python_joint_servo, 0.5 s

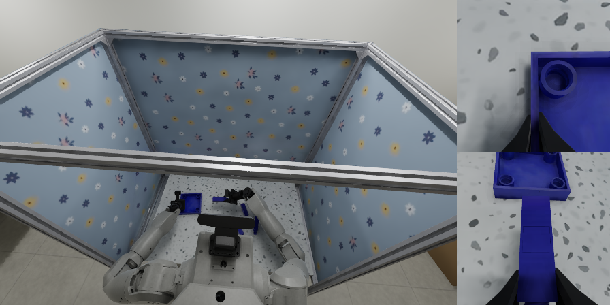R joints -26 -25 40 85 3 -13 62, 571 40 112, 4 79 -61, 99 6 14, 30. L joints -2 46 -21 -98 65 32 -32, 564 382 29, 66 9 -75, 12 -99 -1, 7. Camera -77 -6 1347, 67 3 -74, 7 -100 2
right.servo_j([-0.447, -0.428, 0.704, 1.485, 0.053, -0.233, 1.076])
right.gripper.move(0.030)
left.servo_j([-0.036, 0.801, -0.360, -1.709, 1.136, 0.555, -0.559])
left.gripper.move(0.007)

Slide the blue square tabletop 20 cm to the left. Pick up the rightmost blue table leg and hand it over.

right.servo_j([-0.489, -0.400, 0.725, 1.433, 0.058, -0.199, 1.108])
right.gripper.move(0.015)
left.servo_j([-0.044, 0.806, -0.352, -1.705, 1.140, 0.546, -0.550])
left.gripper.move(0.000)
